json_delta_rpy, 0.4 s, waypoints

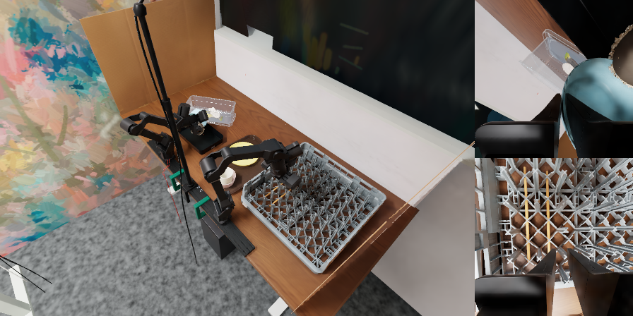R 273 -353 179, 28 -10 -95, -2 -99 10, 13. L 295 301 124, 90 16 -41, -39 69 -60, 4. Camera -325 -743 1100, 43 51 -75, 76 -65 0

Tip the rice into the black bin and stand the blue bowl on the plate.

{"right": {"position": {"x": 0.1, "y": 0.1, "z": 0.0}}, "left": {"position": {"x": 15.7, "y": -3.4, "z": 14.9}, "rotation": {"roll": -3.1, "pitch": -0.5, "yaw": 0.4}, "grip": 0.00}}
